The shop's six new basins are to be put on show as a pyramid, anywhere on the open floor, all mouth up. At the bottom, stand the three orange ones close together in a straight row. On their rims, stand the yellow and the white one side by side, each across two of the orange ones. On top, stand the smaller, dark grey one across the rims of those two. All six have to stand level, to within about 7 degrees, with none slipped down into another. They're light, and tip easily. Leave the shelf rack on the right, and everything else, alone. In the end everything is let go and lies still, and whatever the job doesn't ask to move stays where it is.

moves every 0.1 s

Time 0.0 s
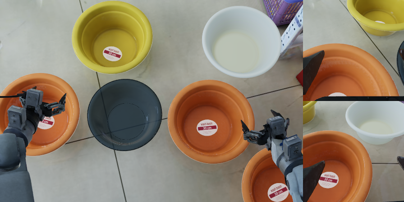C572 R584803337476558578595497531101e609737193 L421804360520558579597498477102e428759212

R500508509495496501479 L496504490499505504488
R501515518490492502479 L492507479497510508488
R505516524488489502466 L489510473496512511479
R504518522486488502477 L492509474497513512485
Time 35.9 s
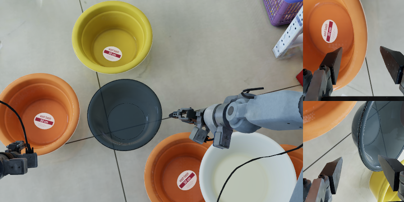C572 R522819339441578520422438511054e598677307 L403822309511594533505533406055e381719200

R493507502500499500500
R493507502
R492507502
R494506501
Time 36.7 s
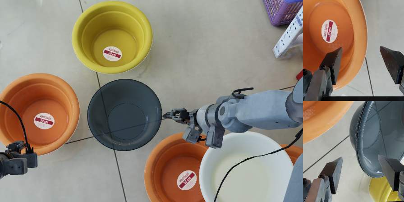C572 R516824340440578519422438510054e592681309 L403822309511594533505533406055e381719200

R499503500
R503502502
hold
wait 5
R495509502 L500511505
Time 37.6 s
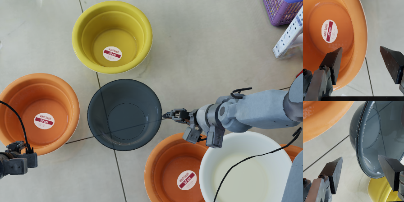C572 R516825340440578520422438509054e590682310 L403823309511594533505533406055e381720201

R489517503 L501522509
R484521504499501500500 L502529510
R483520507 L502530510
R490512506e483510504 L501519506
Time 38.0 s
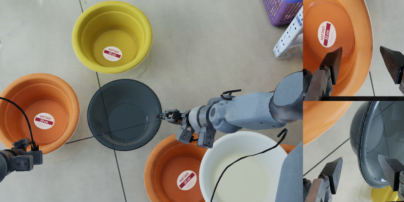C572 R511832341440578519422438510054e585689311 L404832313511594534504533406055e384727205

R491512505e483509504 L500515504500500501493
R491514504 L501515506500500501493
R491514503 L503516504500500500495
R492511503500500500492 L501512503500500500493
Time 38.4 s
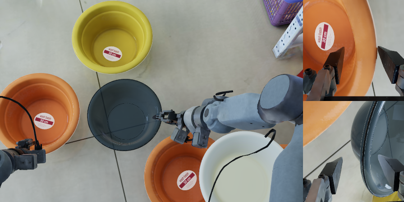C572 R508838343441578519422438510053e579694312 L404838315510594534504533406048e387731207

R492507504500500500492 L500509502500500500494
R493506503500500500494 L501506502
R494506502 L501506502
R496504501 L500504502
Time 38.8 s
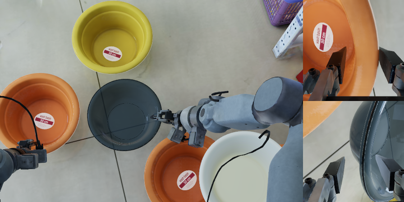C572 R505841344441578520422438509047e577697312 L404840316510594534504533406043e388732208

R496504501 L500503501
R495504502
R494505502
R496503501500500500460 L501501500500500500460
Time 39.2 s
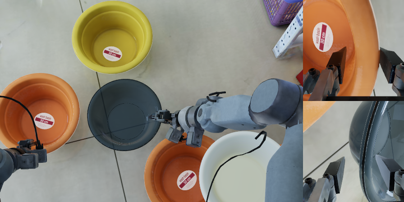C572 R504843344441578520422438509041e576699311 L404840316510594534504533406037e388732208

R498501501500500500460 L500501500500500500460
R499500500500500500464 L500500500500500500468
R499499500500500500484 L500500500500500500477
R501500499499501500491 L500500500500500500477
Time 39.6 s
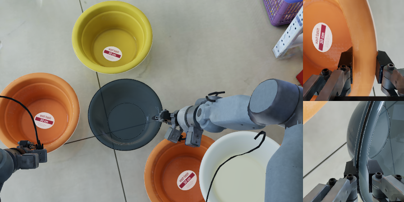C572 R503843345440578520422438509010e575699311 L404840316510594534504533406024e388732208

R501501500499501500491 L500500500500500500477
R501501499500500500491e496498501
Re496498501
hold
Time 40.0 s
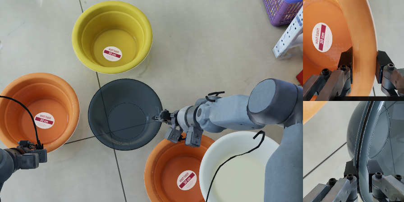C572 R503843345440578520422438510010e575698312 L404840316510594534504534406024e388732208

hold
hold
R503485499
R505470498
R502474501
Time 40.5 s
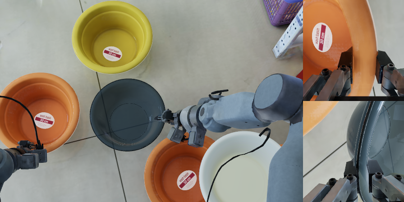C572 R506838343441579519422439510010e577694312 L404840316510594534504534406024e388732208

R502474501
R507470496
R510463498500501500491
R512456497 L503489495500502500490
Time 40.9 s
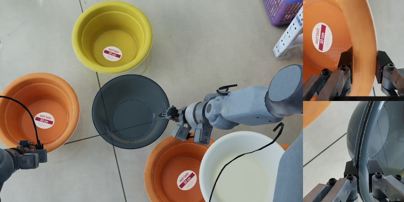C572 R509825342441579520422439511010e582681312 L405840315510594533504533406024e388732208

R514450494500501501491 L506478491500504500490
R515454495 L508479488500507500490
R512460495 L510487486501509500490
R510464494500501501491 L511493483500509500490
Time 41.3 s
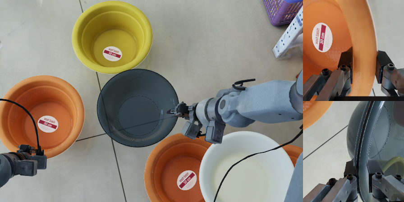C572 R516809340442579521422439511010e591665309 L408835309513594532494533406024e384726205

R511464495 L510495483500511500490
R511463495 L509496485501512500490
R510464496501501501491 L507497485500512500490
R510464496e521472481 L508498485500512500490
